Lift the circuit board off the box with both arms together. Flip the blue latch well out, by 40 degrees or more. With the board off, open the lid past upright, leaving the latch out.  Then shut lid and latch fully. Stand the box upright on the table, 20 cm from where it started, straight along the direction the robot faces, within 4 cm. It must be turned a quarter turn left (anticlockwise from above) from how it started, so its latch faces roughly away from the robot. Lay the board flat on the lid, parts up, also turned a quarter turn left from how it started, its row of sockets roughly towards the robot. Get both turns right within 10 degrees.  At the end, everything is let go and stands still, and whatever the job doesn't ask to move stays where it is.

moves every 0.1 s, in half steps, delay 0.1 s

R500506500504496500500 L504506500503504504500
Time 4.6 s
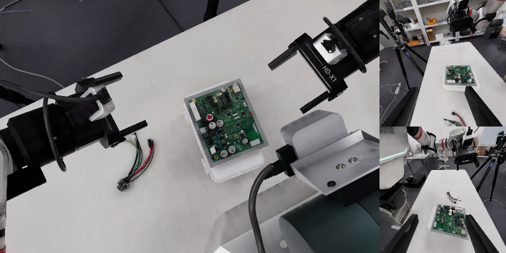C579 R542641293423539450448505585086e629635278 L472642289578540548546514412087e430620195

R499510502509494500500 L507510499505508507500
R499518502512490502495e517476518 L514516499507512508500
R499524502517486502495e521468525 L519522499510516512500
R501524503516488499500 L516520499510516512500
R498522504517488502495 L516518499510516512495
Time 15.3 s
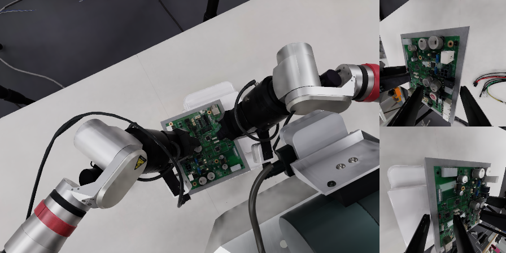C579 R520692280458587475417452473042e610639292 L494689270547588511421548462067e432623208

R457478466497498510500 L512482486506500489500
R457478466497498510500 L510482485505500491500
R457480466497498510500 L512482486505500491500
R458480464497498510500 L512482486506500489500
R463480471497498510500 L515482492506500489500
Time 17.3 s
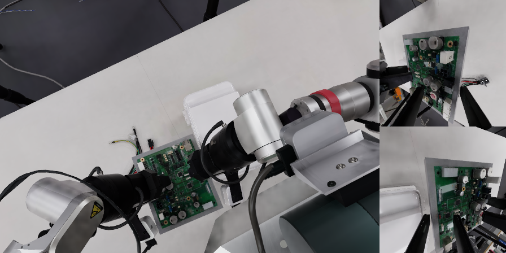C579 R503692258459587474417452471042e590645291 L477689248548587512421548462067e425605187

R460480468496500512500 L511486488505500491500
R460478465497500510500 L509488487505500491500
R460478465495500509500e466500500 L509488487503498490500
R458478469497498510500e466498505 L509488487503498490500
R458478469497498510500 L507490488504498493500
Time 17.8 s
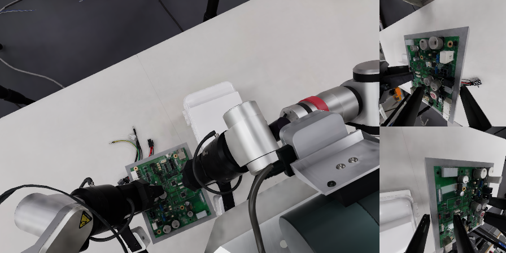C579 R499693253459587474417452471042e585645290 L473689243549587512421549463067e424599184

R460478472496500512500 L511490492504498493500
R461478470496500512500 L512490490504498493500
R460478470497500510500 L509490487502498492500
R459478467497498510500e465494502 L507490486502498492500
R458478469497498510500e463492505 L507490488504498493500
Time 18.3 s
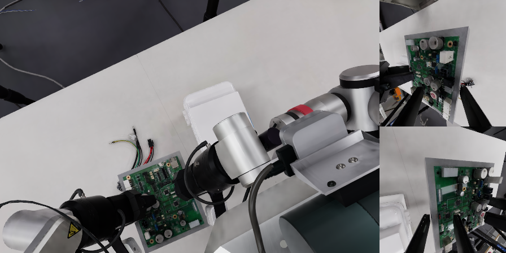C579 R495693247459587474417452471042e580646288 L469689238549587512421549463067e424594181

R459476467496498512500 L507492486504498493500
R459476467496500512500 L506494485502498492500
R460476472496500512500 L510492489501498494500
R463480471496498512500e471492503 L512496490501498494500
R464486470495498509500e469490504 L512500486502498492500
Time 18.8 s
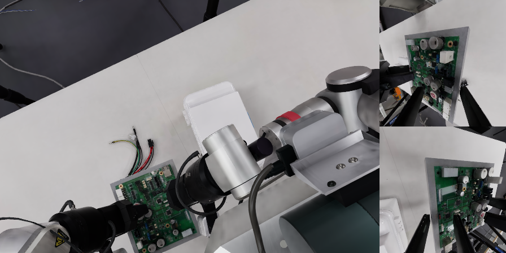C579 R491694242458587474417452471042e574646287 L465689233548587512421549463067e424590179

R463488467497498510500 L510502485502498492500
R461486466496500512500 L510502485501498494500
R461486466494500511500 L508504484501498494500
R463486467494500511500e473496495 L512502486501498494500
R468492470496500512500e477494497 L517508489501498494500
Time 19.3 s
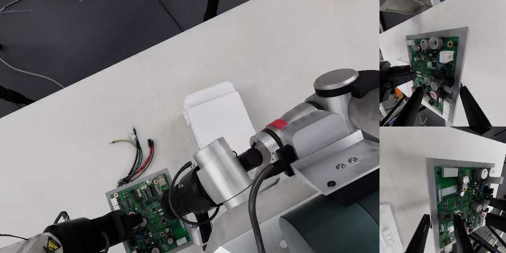C579 R488697237459587474417452471042e569646285 L462692227549587513422549463067e425589177

R473496474497498510500 L521514491502498492500
R476500473495498509500 L523518490502498492500
R476500473495500509500 L523518490501498494500
R476500472495500509500 L525518491501498494500
R476498472495500509500 L524516493502498492500
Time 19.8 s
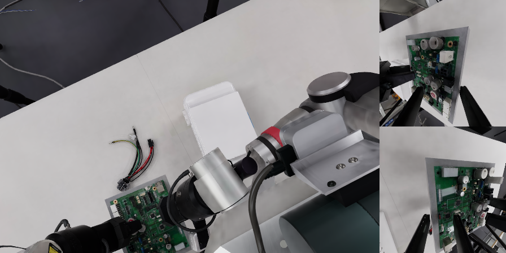C579 R487703233459587474418452470042e567646283 L461698223548587513422549462067e426592176

R477500474495500509500 L528516494502498492500
R481502476495500509500 L530518495501498494500
R483504477495500509500e493500496 L531520496501500494500
R481504476494500511500e492498498 L531522496502500492500
R480504478497498510500 L530520498502498492500
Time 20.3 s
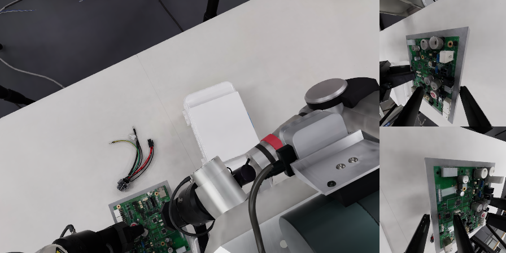C579 R488709230458587474418452470042e567647281 L462705220549586513422550463067e428597174

R482502479497498510500 L530520498501498494500
R480494478495500509500 L530512500501500494500
R479496480495500509500 L529512502502500492500
R479500480495500509500 L530518500502500492500
R482504479495500509500 L532522499499498493500
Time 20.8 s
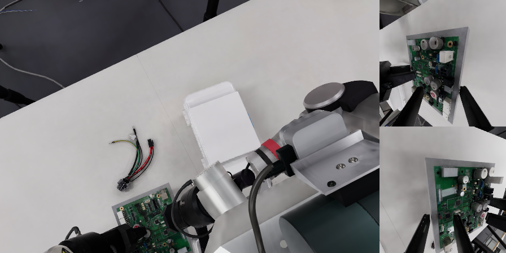C579 R488715229458587475418452470042e567648279 L463710219549586514422550463067e430603173

R480504478495500509500 L532522499501498494500
R480504478495500509500 L530522498501500494500
R481504476495500509500 L530522500501500494500
R479496480495498509500 L529512502502500492500
R478496482494498508500 L528514503502500492500e515528492
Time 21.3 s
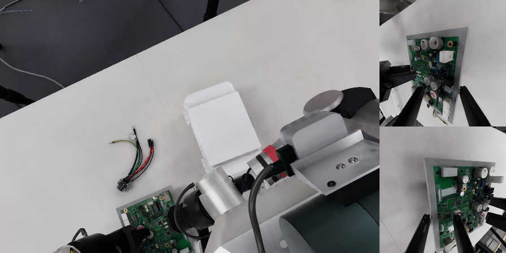C579 R489722227458587475418452469042e568649276 L464717217548586514422550463066e432609173

R477502483494500508500 L528520503499498493500
R477506483495500509500 L528524503501498494500
R478504482495500509500 L528524503501500494500
R478500482495500509500 L527518505501500494500
R477500483495500509500 L525518504501500494500
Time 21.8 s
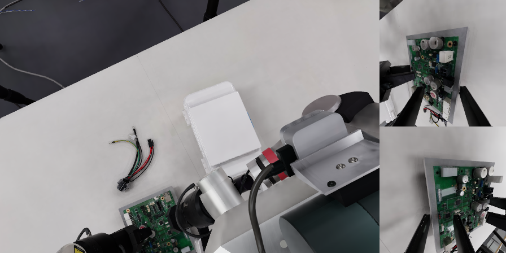C579 R490728227458587475418451470042e568650274 L464723217548586514422550462066e435615172

R479504484495498509500 L523520503501500494500
R484502487496498507500 L521516502500500491500
R489496487494500506500 L517512502500500491500
R492494489494500506500 L507510499
R498496495497500505500 L503508499
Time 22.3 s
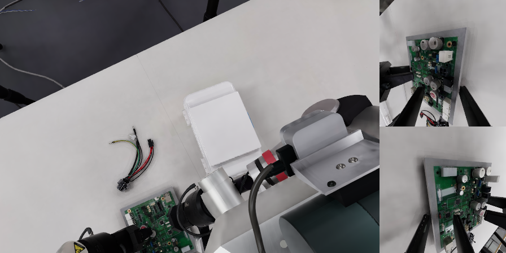C579 R490732227456586473419449470040e568650273 L464728216550585514423551463065e437619173

R499496497 L506504501
R504494497 L498498499
R509492500 L492496498
R512494504 L488498496
R514482507 L483482493
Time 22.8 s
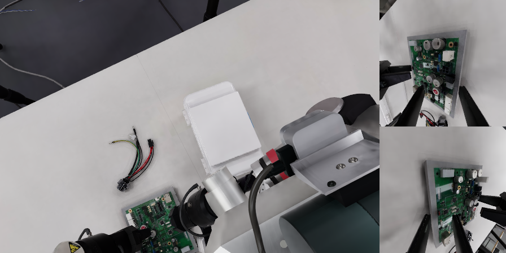C579 R491730227454584472421447470038e570650274 L463729216552584514424553463063e437619173

R517466507 L483462493
R511466506 L488464493
R506474506 L493474496
R503486504 L496486498
R500496504 L497494501
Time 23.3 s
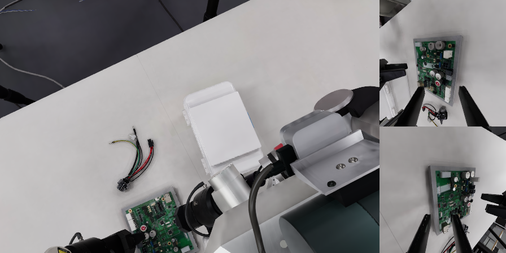C579 R494724227454584472420447470038e574650278 L460722214552584514424553463063e435614171

R500500504
hold
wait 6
R499484506 L498490504
R496470512498502499500 L496478507
R492440523497504501514 L494454515502500501508
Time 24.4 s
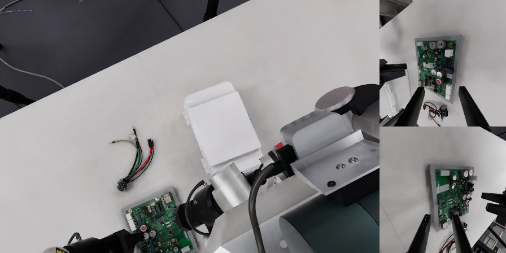C579 R494720229454585472420447471038e575649281 L460719215552584514424553463063e433610171

R491418534498504499500 L494436520
R496412541496506498494 L498434526500500500506
R503416545494510499488 L503436529
R511450535496510500500 L507458524502502501490
R513478523496508498500 L509482516502502501494
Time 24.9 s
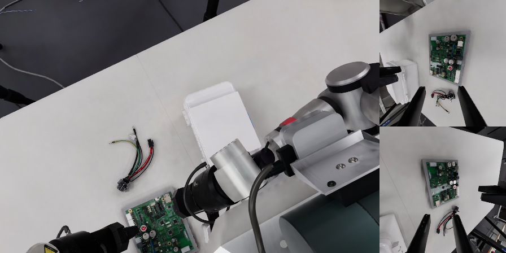C579 R494701239453584473418447479039e578645290 L460704222551584515424553462055e429600173

R517488518496508495500 L510490515
R516488517495510497500 L509490516
R516490517496510498500 L510490515
R517490518496508498500 L510488515
R512492511496506498500 L506492510
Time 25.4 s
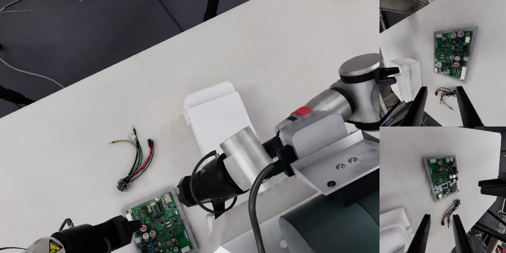C579 R498698245453584474415449487039e583643293 L463701225552584515424553462052e428598174

R514494512495506497505 L508494511502502501494
R518494514495508497505 L511494513502502501494
R519494519496510498500 L512492515
R520494517495508497500 L512492515
R519494519495510497500 L512492515
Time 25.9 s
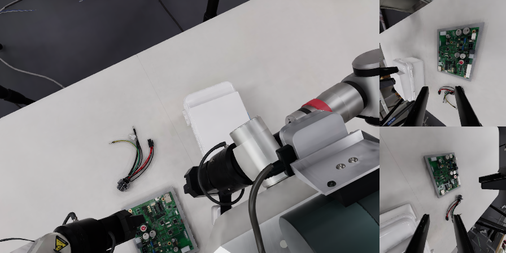C579 R502696249453585474413451495043e588642295 L465699229551584515424553463047e427598175

R518492517495510497500e530500498 L513492514
R518494514496508498500 L511494510
R518496514495508497500 L512494511502502501494
R520498517495510497500 L515494515502502501494
R520496517495510497500 L516494517
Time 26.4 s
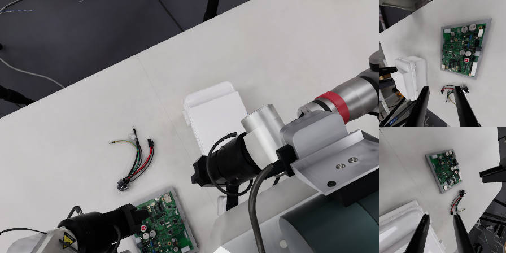C579 R507694254453585475412453505043e595641296 L468697232551585516423553464042e427599177

R521496516494510499500 L517496516
R520496517494510499500 L518496514
R520498517495510497500 L517496516
R512498511496506498500 L512496511
R515500510495508497506 L514498512502502501494
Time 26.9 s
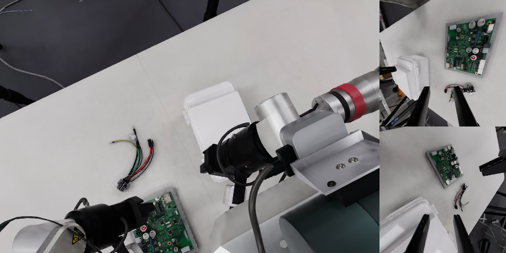C579 R511693259453585475412455513043e602638297 L471696236551585516423553464042e427601178

R519500515495510497506 L519500512502502501494
R523500517495510497500 L521498516
R521500516492510498500 L519498515
R521500516493512496500 L518498517
R521500516495512497500 L519498515
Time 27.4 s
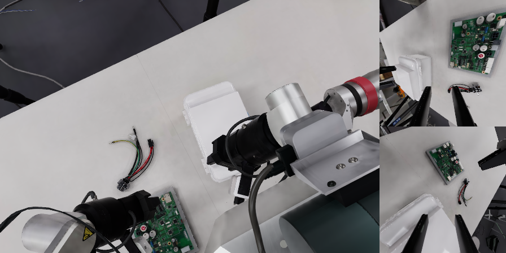C579 R517693264452584476413458525048e608636298 L476696240550585516423553465036e427604180

R521502516495510497500 L521498516502500501494
R523502517495510497500 L521498516502500501494
R521500516495510497500 L521498516
R521500516493512496500 L519498515
R520500517494512499500 L519498515
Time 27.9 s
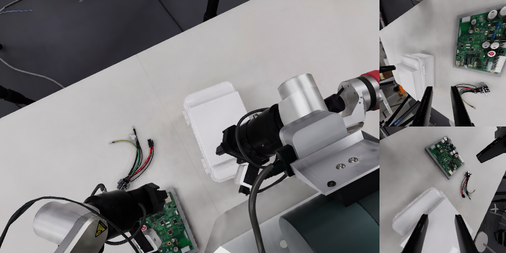C579 R522693269452585476414462535048e614632298 L480695244550585517422552465031e428608182

R521502516494510499500 L519498515
R524502515495510497507 L518498517503502499493
R522500518495512497507 L519498515503502499493
R521500516493512496500 L519500515
R521502516493510496500e523492492 L521498516
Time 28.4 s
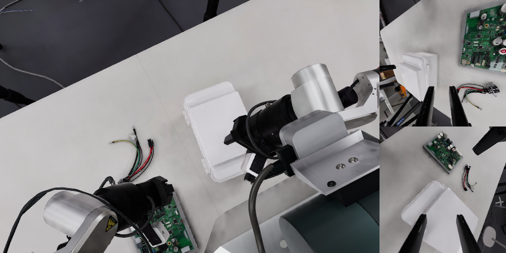C579 R528693274452585477418466545054e620628298 L485695248550585518422553466025e429612184

R521502516495510497500e523492490 L520498517
R522502518495512497500 L519498515
R522502518495512497500 L519498515502502501494
R522504518495512497500 L521498516502502501494
R523504517493510496500 L521498516
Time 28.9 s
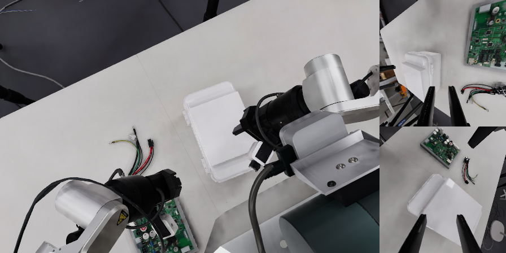C579 R533693279452585478422470555054e625624297 L489694252550585518422553466020e430617187

R522504518493510496500 L519500515
R521504520495512497500 L519500515
R519504515496510498500 L518498514
R519506515495510497506 L519500515502502501495
R518510517493514496506 L521502516502502501495
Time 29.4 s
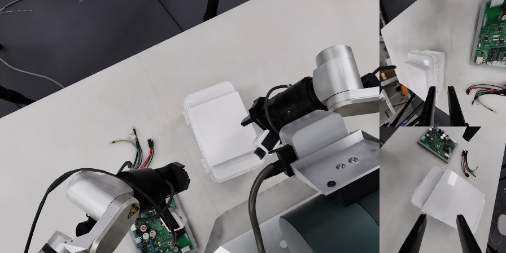C579 R538694283452585478427475563057e629620297 L494694255549585518422553467017e432621190

R519512519493514496500 L524500515
R519512519493512496500 L521500516
R519510519495512497500 L521502516
R517512518495514497500 L521504516500500500495
R517514518493514496500 L521502516500502500495
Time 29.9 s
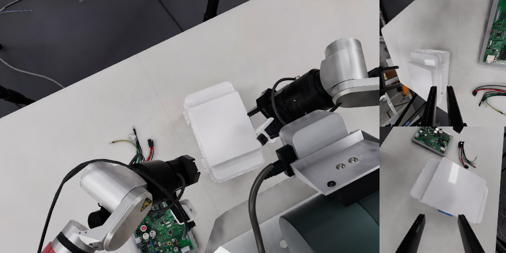C579 R542696289452585479434480573060e631617297 L499694259550585519422553467013e434626194

R517514518493514496500 L521502516
R519516519493514496500 L521504516
R517514516493512496500 L520504513
R514516516495512497507 L522502514502500501500
R510520515495512497507 L524502515
